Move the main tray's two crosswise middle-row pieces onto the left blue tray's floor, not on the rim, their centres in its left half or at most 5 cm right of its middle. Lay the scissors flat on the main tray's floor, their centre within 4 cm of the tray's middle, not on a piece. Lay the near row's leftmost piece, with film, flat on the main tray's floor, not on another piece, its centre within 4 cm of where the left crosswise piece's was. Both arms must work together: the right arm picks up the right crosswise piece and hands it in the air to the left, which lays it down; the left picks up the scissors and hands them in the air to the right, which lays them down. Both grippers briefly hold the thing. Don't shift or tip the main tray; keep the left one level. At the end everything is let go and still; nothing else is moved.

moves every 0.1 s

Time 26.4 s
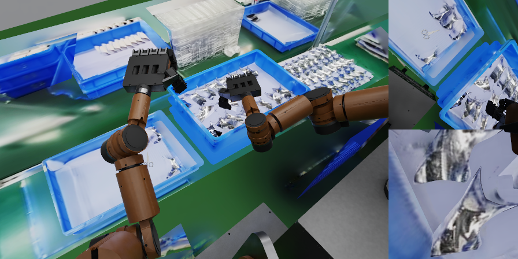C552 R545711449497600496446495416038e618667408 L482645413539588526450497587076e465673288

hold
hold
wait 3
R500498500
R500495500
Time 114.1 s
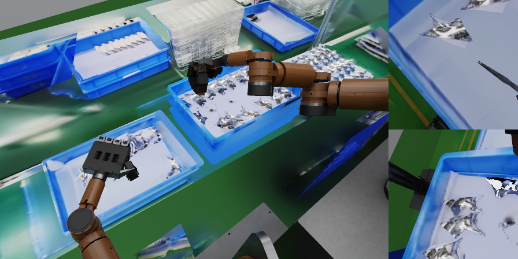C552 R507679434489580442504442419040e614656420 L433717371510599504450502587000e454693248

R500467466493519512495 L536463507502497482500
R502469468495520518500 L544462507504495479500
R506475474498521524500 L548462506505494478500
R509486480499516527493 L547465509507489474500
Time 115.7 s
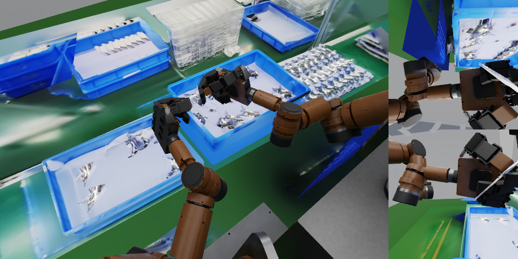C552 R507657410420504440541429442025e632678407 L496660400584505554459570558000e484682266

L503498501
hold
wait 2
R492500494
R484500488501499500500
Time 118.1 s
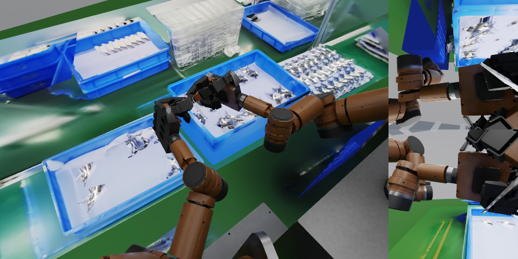C552 R497658402421504439541429442000e623672408 L497660401584505554459570558000e483682267

Re499497505
Re499497505
hold
hold
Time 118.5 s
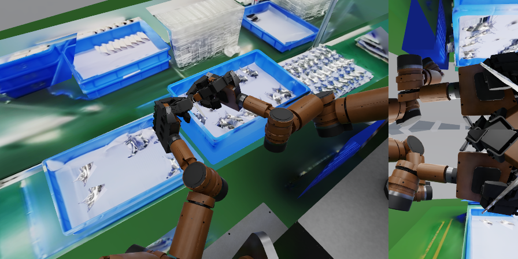C552 R497658402421504439541429442000e622671408 L497660401584504554459570558000e483682267

hold
hold
hold
hold
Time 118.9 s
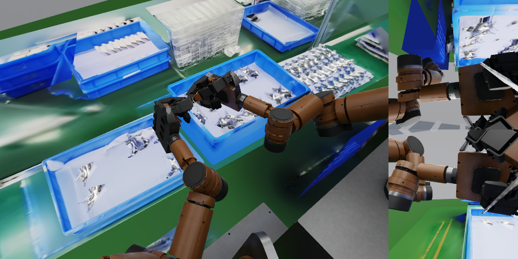C552 R497658402421504439541429442000e622671409 L497660401584505554459570558000e483682267

hold
L500500500500500500514
L500500500500500500508
L499500499500500500511e482502506
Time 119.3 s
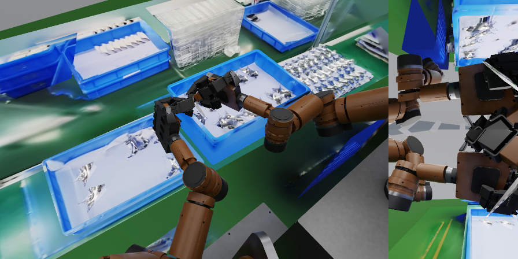C552 R497658402421504439541429442000e622671409 L497660400584504554459570558013e482682267

L497500498500500500505e476503507
Re498494508 L494499496500501501513
Re498494509 L491500494500500500509
R507504508505495498500 L483500489500500500509e473505498
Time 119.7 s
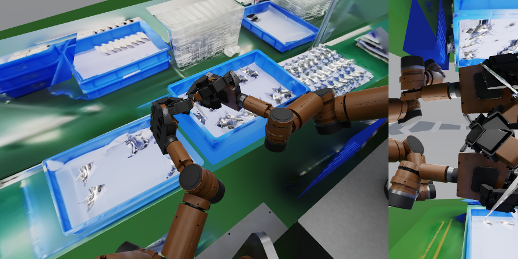C552 R498658402422505438542430442000e624669413 L493660398584505554459570558029e475683267

R514510516508492495500 L476499485499500500505e464507496
R524518527513489492500 L469498480500500500509
R531522532517485491500 L463499475500500499507
R535524538519484489500 L463501475499500500508
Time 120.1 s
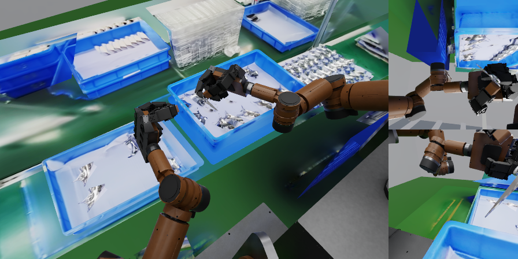C552 R508665412438529427546438436000e641666430 L479659389584505554459570558043e461687262

R535525539520484488500 L466500477499500500505
R536525539519484488500e552471537 L474501483500500499506
R537525540519484488500e548470529 L482502488
R537524539519484488500 L491502494
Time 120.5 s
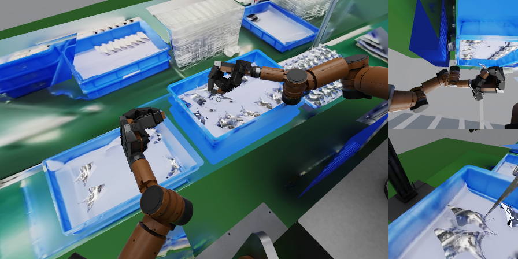C552 R524675427467561428555450433000e662655445 L470658383584503554460570559052e442685259

R536524539520484487500 L495502499498500504500e465484511
R535524538520484487500 L499503500
R534523537519484488500 L500502500
R530522532519483488500 L499503499
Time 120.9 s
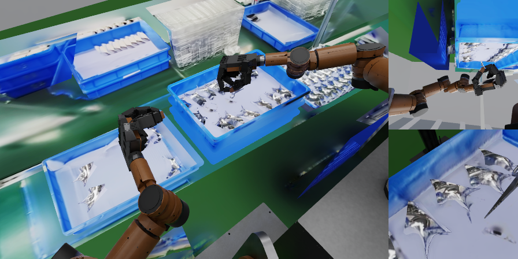C552 R539686441499585448565460435000e671646449 L469658383584504554459570558052e435682262

R526521528518483488500 L499503499
R518517520516484490500 L499502500e489494503
R511515513514485492500 Le488493504
R505510506510489494500
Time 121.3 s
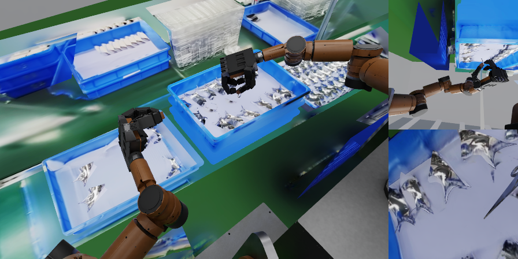C552 R547695449523594474575466443000e668646449 L469658383584505554459571558052e433680263

R500505502505493496500
R499502501502497498500
R499498500
R500498499
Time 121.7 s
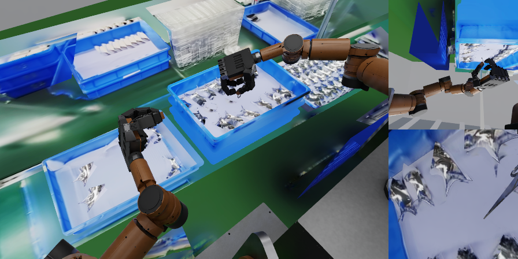C552 R547696449527594479577466445000e666646450 L469659383584505554459571558052e432680263

R500498499
R500498500
R499498500
hold
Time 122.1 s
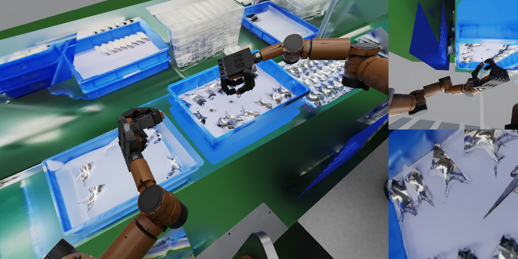C552 R546696449526594478576466445000e666646450 L469659383584505554459571558051e432680263

hold
hold
hold
R500510500
R500520499
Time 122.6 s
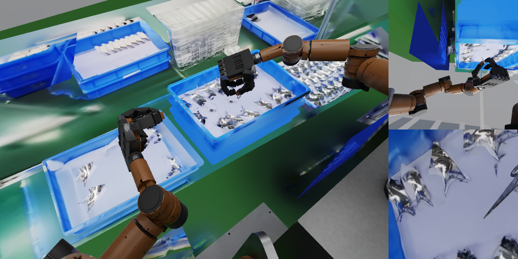C552 R546699449526594479576466445000e666647449 L469659383584505554459571558051e432680263

R500523497
R500522498
R500516499
R500509499
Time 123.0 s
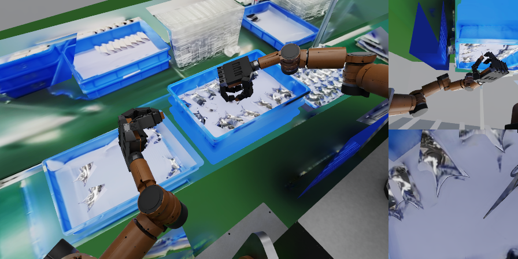C552 R546707449526594478576466445000e665653446 L469659383584505554459571558051e432680263

R499505499
R499503499
hold
hold
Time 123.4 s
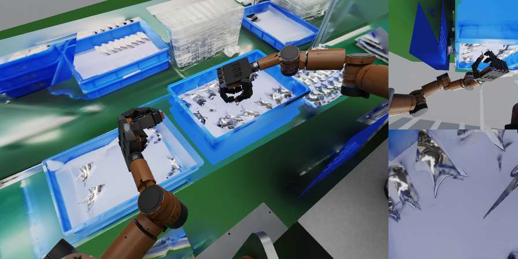C552 R546708448526594478576466445000e665654446 L469659383584505554459571558051e432680263

hold
hold
R501502500500501500514
R501503501500502500512
R500502501500501500518
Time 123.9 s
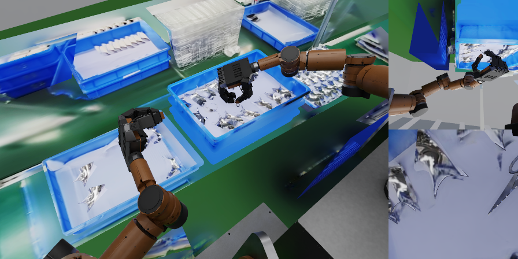C552 R546708449526594478575466444018e665654446 L469659383584505554459571558051e432680263

R499501500500500500508
R498499500500500500512
R498497501500500500510
R498495502500500500515
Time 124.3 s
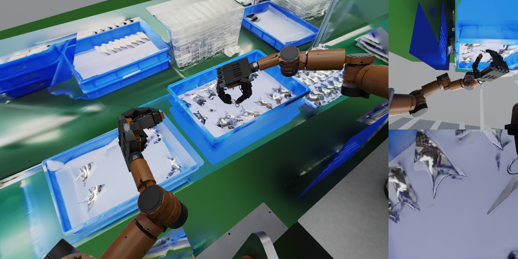C552 R546708449526594478575466444038e665653446 L469659383584505554459571558051e432680263

R498494502500500500511
R498487502501500500509
R498480501501500500506
R499474502500500500508
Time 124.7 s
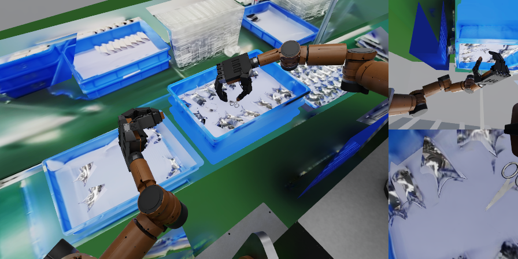C552 R545701449526594477575466444054e665648449 L469659383584505554459571558051e432680263

R499470501500500500506
R499468501
R500468502
R500482502
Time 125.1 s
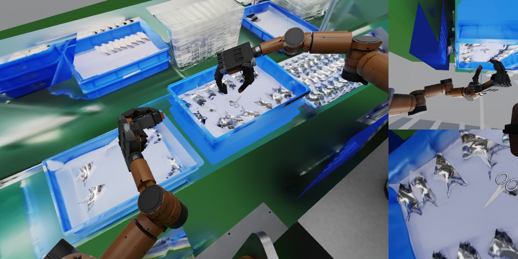C552 R545689450526594477575466444057e665640452 L469659383584505554459571558051e432680263

R500495501
hold
hold
hold
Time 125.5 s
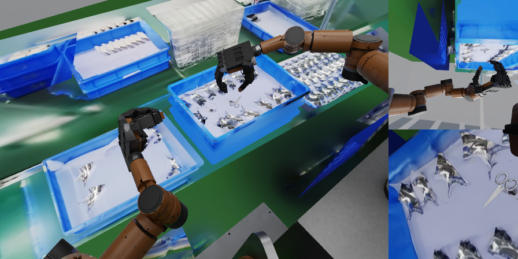C552 R545688450526594478575466444057e665639452 L469659383584505554459571558051e432680263

hold
hold
hold
hold
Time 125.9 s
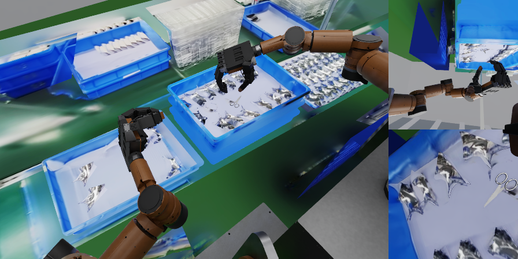C552 R545688450526594478575466444057e665639452 L469659383584505554459571558051e432680263

hold
hold
hold
hold
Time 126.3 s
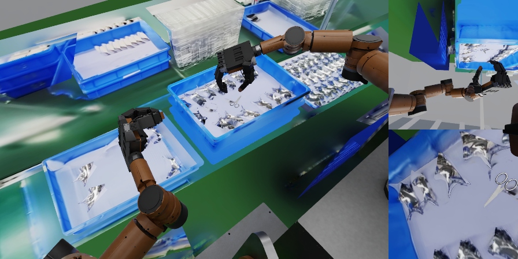C552 R545688450526594478575466444057e665639452 L469659383584505554459571558051e432680263

hold
hold
hold
hold
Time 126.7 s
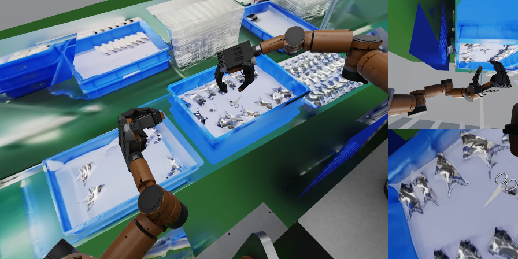C552 R545688450526594478575466444057e665639452 L469659383584505554459571558051e432680263

done
